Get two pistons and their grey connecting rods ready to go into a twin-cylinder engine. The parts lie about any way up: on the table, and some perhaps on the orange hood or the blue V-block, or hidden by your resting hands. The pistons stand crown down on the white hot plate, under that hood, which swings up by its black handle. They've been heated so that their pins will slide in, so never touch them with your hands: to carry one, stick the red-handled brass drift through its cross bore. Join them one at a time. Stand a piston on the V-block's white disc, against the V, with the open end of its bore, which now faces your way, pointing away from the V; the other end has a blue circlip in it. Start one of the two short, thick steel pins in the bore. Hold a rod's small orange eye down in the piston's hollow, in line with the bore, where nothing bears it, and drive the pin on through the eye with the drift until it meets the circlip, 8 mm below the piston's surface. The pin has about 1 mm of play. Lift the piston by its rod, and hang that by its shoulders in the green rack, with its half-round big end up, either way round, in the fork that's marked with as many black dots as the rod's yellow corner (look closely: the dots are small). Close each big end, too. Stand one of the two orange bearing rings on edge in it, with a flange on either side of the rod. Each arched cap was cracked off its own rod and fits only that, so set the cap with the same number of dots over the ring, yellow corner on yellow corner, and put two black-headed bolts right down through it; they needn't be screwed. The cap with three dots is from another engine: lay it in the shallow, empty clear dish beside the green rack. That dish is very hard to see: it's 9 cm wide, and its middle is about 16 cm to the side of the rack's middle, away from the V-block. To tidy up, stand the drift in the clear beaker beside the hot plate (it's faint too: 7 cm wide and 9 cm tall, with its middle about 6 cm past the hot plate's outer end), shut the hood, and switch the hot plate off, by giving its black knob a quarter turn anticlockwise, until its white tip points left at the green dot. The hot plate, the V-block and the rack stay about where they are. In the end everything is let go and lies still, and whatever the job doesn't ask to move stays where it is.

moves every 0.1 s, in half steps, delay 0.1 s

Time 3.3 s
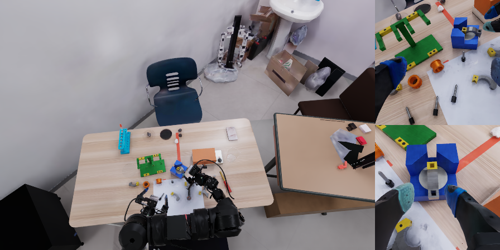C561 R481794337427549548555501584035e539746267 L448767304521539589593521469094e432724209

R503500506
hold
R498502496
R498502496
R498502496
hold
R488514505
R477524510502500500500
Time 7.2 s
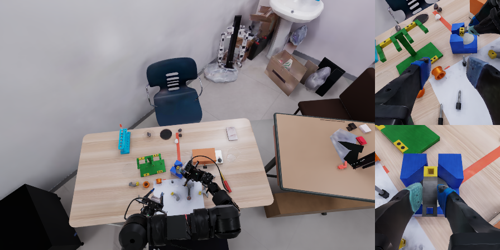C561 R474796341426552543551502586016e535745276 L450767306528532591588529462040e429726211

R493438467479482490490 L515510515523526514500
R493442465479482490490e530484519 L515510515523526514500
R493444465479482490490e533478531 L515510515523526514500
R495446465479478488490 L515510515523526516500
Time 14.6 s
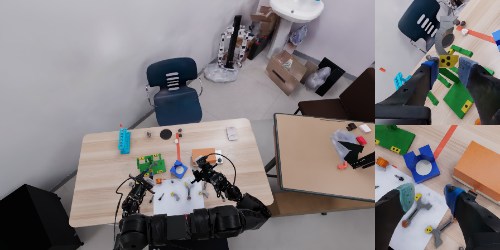C561 R498762333453568556581510557033e562730268 L437759331531526591569560459021e421739230

R533540509510534499500 L451494512483472486490
R530560505508532499500 L451492514485472487490
R528574502508530499500 L453488514487474489490
R520560498502520498500 L467492509491484491490e489500513
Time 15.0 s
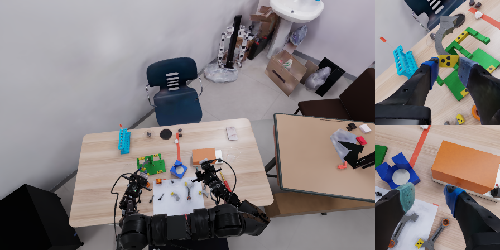C561 R504768336468561573593504537033e560732262 L427759332516537592582547467021e424741231

R520562498502518498500 L473492510493486491490e481498510
R522566506508522499500e459532468 L469500507489486493490
R522584498502522498500e449536467 L469500509489484491490
R518554498500514498500 L475498506494490495490
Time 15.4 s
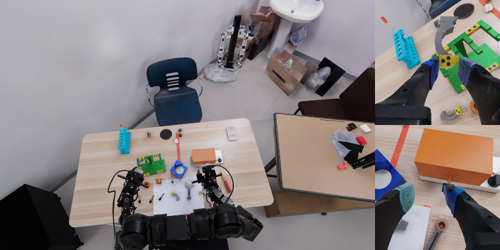C561 R508781337479557580597502524033e554738257 L421760334509543590588538473021e423742234

R522550504502516498500 L469506507493486493490
R525560512508520499500 L457520508485478487490
R518552504502516498500 L467512509491484489490e488502519
R514536501502510498500e469514491 L467526509491486489490e488500517
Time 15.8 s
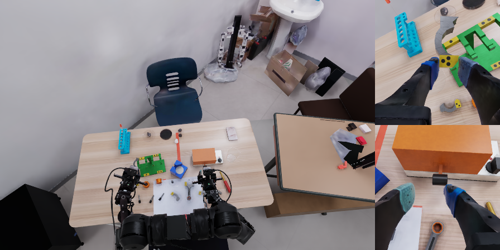C561 R511792338489555583599501512033e547742254 L415761335502550587593530480021e423743237

R511526507504510500500e468514493 L459550508485482487490
R512526499500508500500 L469540505489488491490
R506514497 L477542506491490491490
R504504500 L475558508491490489490
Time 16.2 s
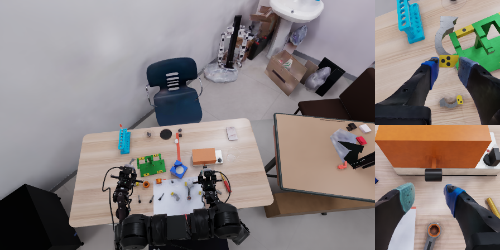C561 R513796339494552585600501507033e542744254 L408769337497556583597522488021e422744241

L475564508489488489490
L475564506489488489490
R502502498 L473564508491488487490
L471570506491488487490
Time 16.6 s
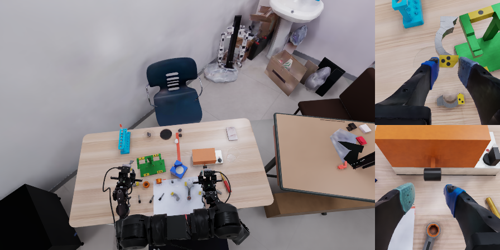C561 R513796339494552585600501507033e542744254 L404781338496562578599513495021e422745246

L484544505495494493490
L484544505493494493490
Re489502493 L475554508493492491490
Re489502493 L470564503489490489490
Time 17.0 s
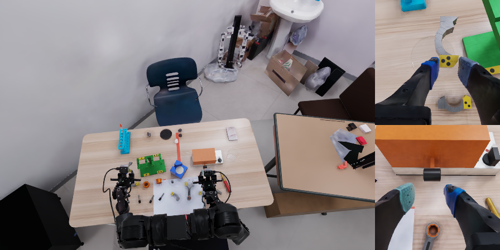C561 R513796339494552585600500507033e542744253 L399792339495566575600506500021e422746251

R500504496 L480542502493494493490
R500504498 L484532503496496498490
L486534503496496498490
L486538499494496497490
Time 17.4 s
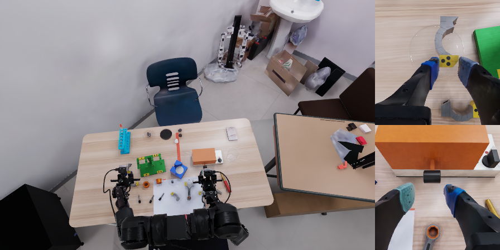C561 R513796339494551586600500507033e541745253 L396801340496569572600501505021e421745257

L488530501
L488522501498498500490
L490518499
L492514501
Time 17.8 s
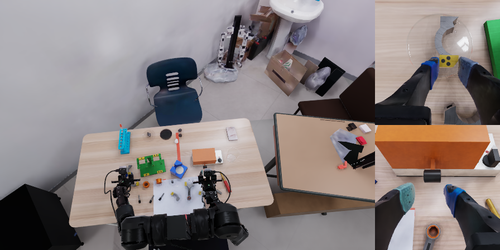C561 R513796339494551586600501507033e540745253 L395807340496571570600499507021e421745262

L494514499
L494514499
L494514499
L494510499
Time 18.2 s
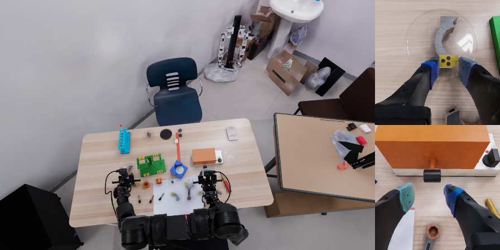C561 R513796339494551586600500507033e540745253 L395810340495571571600499507021e420744264

L494508495
L495506492
L495506492
L497504494
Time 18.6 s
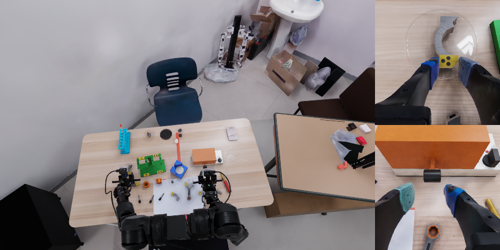C561 R513796339494551586600500507033e540745253 L395810341496570572600499507021e420744265

L495504492
L497504494
L496504496
L500504496
L500504496
L500502496
L500502496
hold
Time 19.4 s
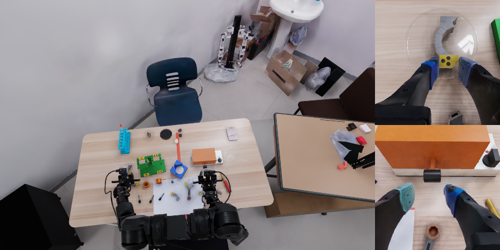C561 R513796339494551586600500507033e540745253 L394810341495570571600500507021e420744265

hold
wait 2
R499508512498500500513
R498516522498500500513
R498514528500500502507
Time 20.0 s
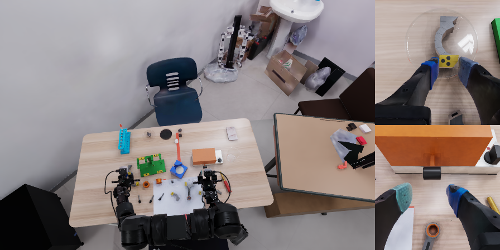C561 R513798340494553585600500507042e540745253 L394810341495570571600500507021e420744265

R496510524
R499506516
R499502514
R497504514
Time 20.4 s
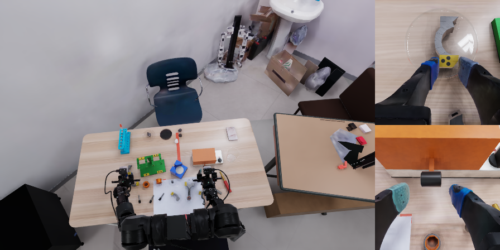C561 R513800343494554584600501507046e538746257 L394810341495570571600500507021e420744265

R496504518
R496504518
R497504516
R497500512
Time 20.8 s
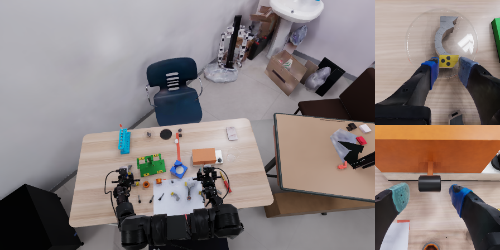C561 R513802345494554584600501507046e537747259 L394810341495570571600500507021e420744265

R497496508
R497496506
R498496504
R498496504
R498494504
R498496504
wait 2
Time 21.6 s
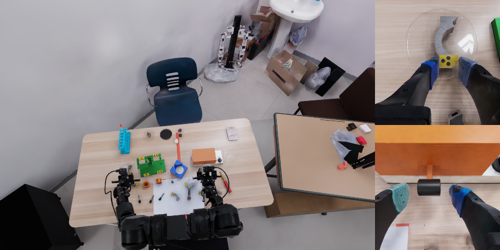C561 R513802346494554584600501507046e536747260 L394810341495570571600500507021e420744265

hold
hold
R500500500500502500470 L500502500500498500519
R500500500500500500470 L500502500500498500519
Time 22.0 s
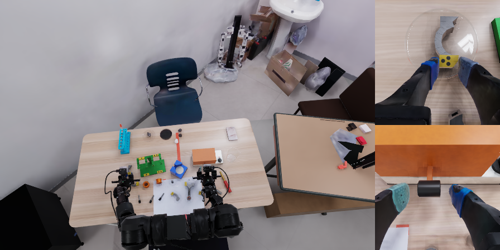C561 R513802346494553584600501507039e536747260 L394810340495570571600500507022e420744265

R498500500500500500483 L500498504502500500514
R500500500500500498493 L506498505
R500500500500500500493 L504498504
R498500500500500500493 L504498504
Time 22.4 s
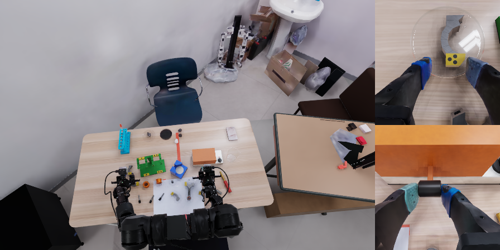C561 R513802346494553584600501506024e536747260 L393811340494571571600500508038e420744264

L504498504
R501476506504500498490 L505470484
R503454512508500497490 L507440464500502500500
R501430532514500499490 L525418462494508501500
R500420544516500499490 L544406474487516507500
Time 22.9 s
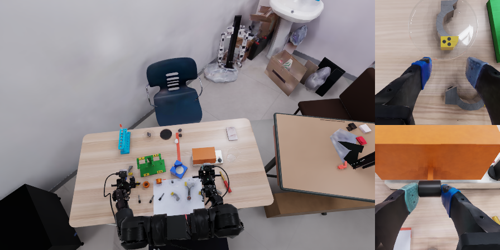C561 R513798348495552585600500506024e537747260 L397807332497576565600500505038e421745256

R495418562518498502490 L556406481485520509500
R491418576520498502490 L560412479483520509500
R493438580514498501490 L558430479483520507500
R494462572508498501490 L558444481485520507500
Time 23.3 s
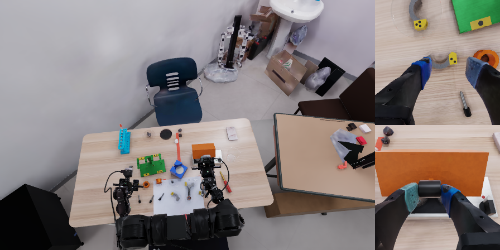C561 R512784359495544590600500506024e538746265 L407793324500587550599505491038e422745247

R494478550 L539462491492514503500
R494486550504498500490 L543472494492512503500
R493490562506498501490 L552478484486516505500
R494494550 L545478496494514501500
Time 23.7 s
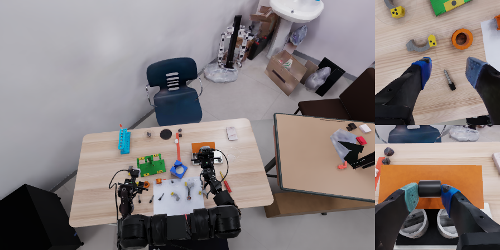C561 R511779371494540592600500506024e535746274 L416789317502594535598506479038e422745246

R495500534 L543482494492514503500e483494509
R495502532 L552488480481518506500e479492514
R496502526502500500490 L558498477479522506500
R496502518 L558508479482520504500
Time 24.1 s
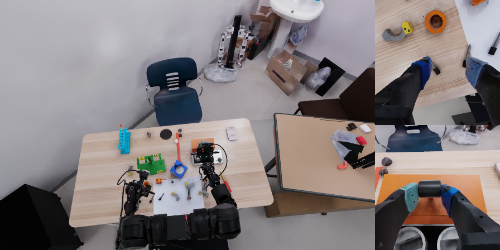C561 R511779378494539592600500506024e532745281 L426789310501598520594506467038e420745247

R497500510 L539506491490512503500
R498498504 L539514493490512501500e476490522
L537522487486512503500e469486529
L537524485488514503500
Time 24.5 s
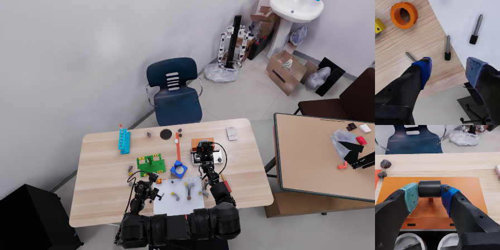C561 R511779380495538592600500506024e531744283 L435793305499600506590504457038e419745251

L531520493492510503500
L524516496494506501500e492496527
L522510502496506500500e490494525
L516506505498506500500
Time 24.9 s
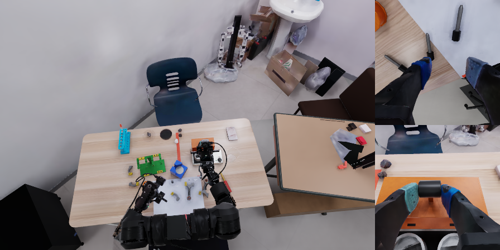C561 R511779380495538592600500506024e531744283 L441799300496600496586501450038e418744255

L513504507500504500500
L513504507500502498500
L515502509500502498500e488492521
L513502509e484490527
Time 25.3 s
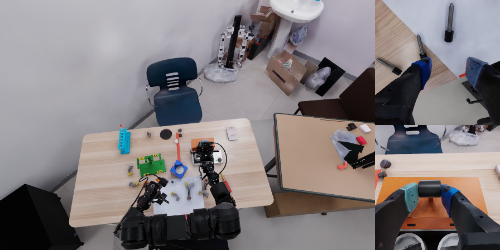C561 R511779380495538592600500506024e531744283 L443801299495600492585500447038e418744257

L509502511502502498500
L507500511
L507496513
L509494515e493494513
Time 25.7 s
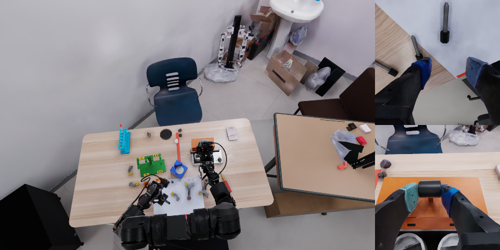C561 R511779380495538592600500506024e531744283 L444802298494599490584500446038e416743259

L507494515e493494511
L501494516
L501494514
L501494512
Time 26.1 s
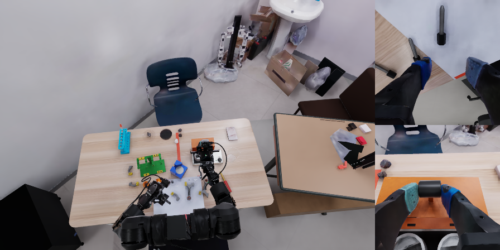C561 R511779380495538592600500506024e531744283 L445802298495599490584499445038e416743260

L499496508
L502498504
hold
hold
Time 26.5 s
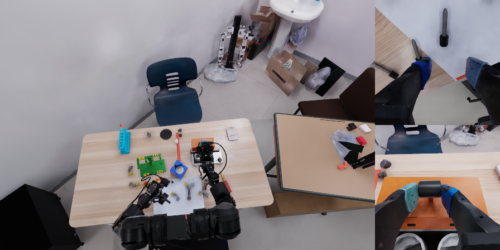C561 R511779380495538592600500506024e531744283 L445802299495600492584499446038e416742260

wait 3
R500502500500498500523 L500500500500502502491
R500502500500498502523 L500500500500502502491
R504498500502502500515 L500500500500500500495
R510500501
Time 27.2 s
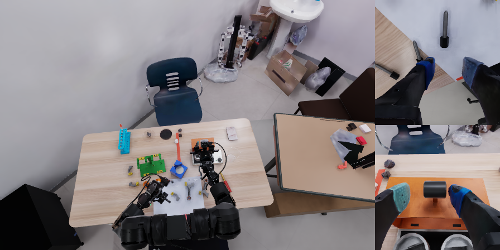C561 R509779380492538592600501508045e531744283 L445802300496600492584499446030e415742261

R506502499
R504502498
R504502500
R508496483 L496516500
R511494467498502498500 L494530499
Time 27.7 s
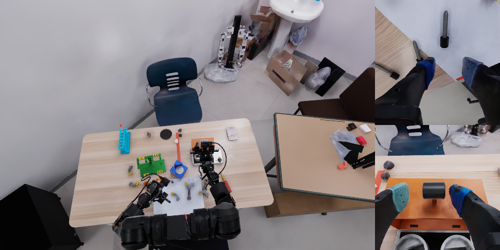C561 R510778380493537593600501507046e531744282 L445802300496600493584500446030e416742261

R509494467 L492530497498498504500
R502490476 L499528492
R502490482 L503524494500502500500e493496509
R501494484 L503522492e491492511
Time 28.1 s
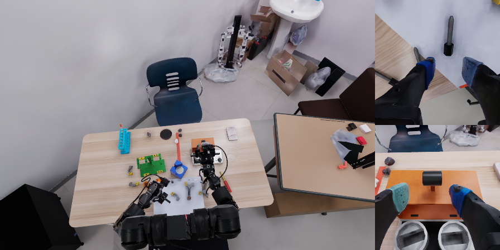C561 R511777374494538592600500507046e534745278 L445807300495600493584500446030e416743261

R503496486 L494518497
R503496490 L496512502
R503496492 L498512498
R503496490 L500514500
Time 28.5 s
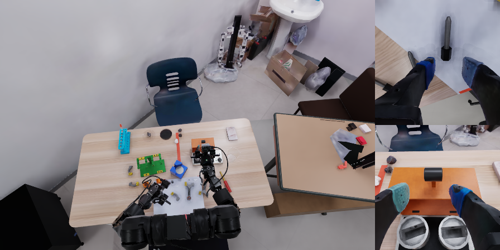C561 R511776372494537592600500507046e535746275 L444810299495600493584501446030e416742262

R503496490 L500516500
R503498492 L500512498e497496512
R502500496 L500506498e495494510
hold
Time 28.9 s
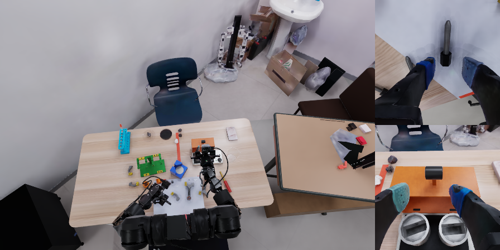C561 R510775371493537592600500507046e536746274 L445812299495600493584500446030e416742263

hold
hold
hold
hold
hold
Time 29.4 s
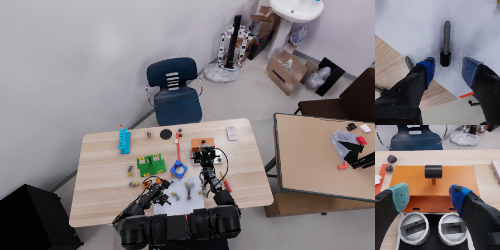C561 R511775371494538592600500507046e536746274 L445812299495600493584500446030e415742263

hold
R516512477494496499490
R530524454488492499490
R537532443484490497495
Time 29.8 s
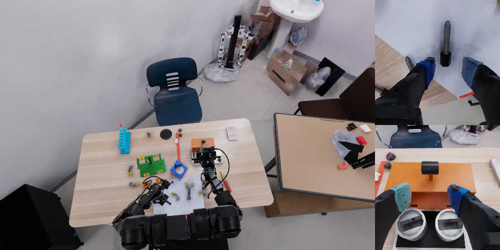C561 R513777368493540591600499508039e538745272 L445812299495600492584500446030e415742263

R533530443486490497500
R533528443486490499500
R535530443486490499500
R537528443486492497500
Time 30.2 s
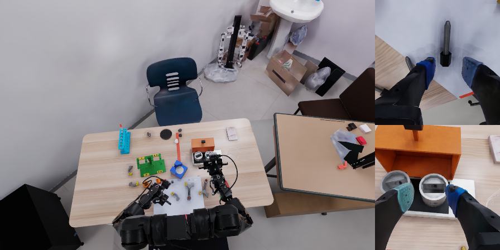C561 R521783356488550586599499515036e547742263 L445812299495600492584500446030e415742263

R537528443486492497500
R533526445488490499500
R535526445486490499500
R537528445486490499500
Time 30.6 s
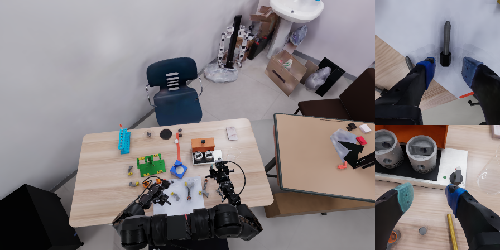C561 R529789344484559579598498521036e554737257 L445812299495600492584500446030e415742263

R537528445486492497500
R523518466492496497500
R523520464492494499500
R530524454488492499500
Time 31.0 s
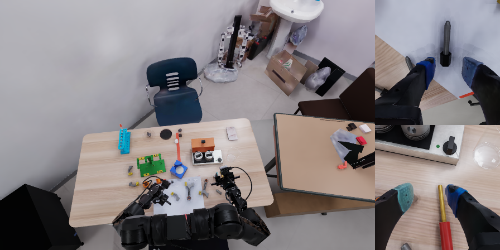C561 R535794335481565574596498527036e559732252 L445812299495600492584500446030e415742263

R539530447486494497500
R525520462490496499500
R523518470492496499500
R520516474494496499500e503492488
